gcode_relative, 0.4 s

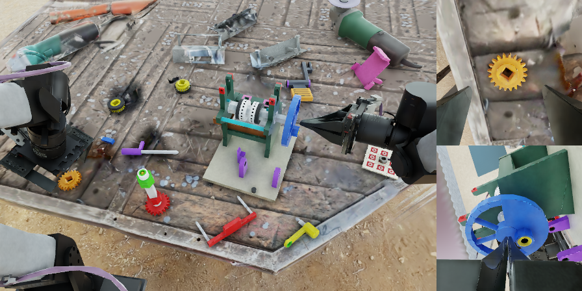R 347 -78 101, 37 92 -11, -37 3 -93, 0. L 219 414 39, 11 50 -86, 97 -24 -1, 82. Camera -82 1 558, 61 15 -78, 15 -99 -8

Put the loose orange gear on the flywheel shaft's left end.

T1 G91 G1 X0.1 Y1.0 Z0.7 A0.1 B0.2 C0.2 S0.0
T2 G91 G1 X0.8 Y0.3 Z-1.0 A-0.1 B-0.5 C0.0 S82.9
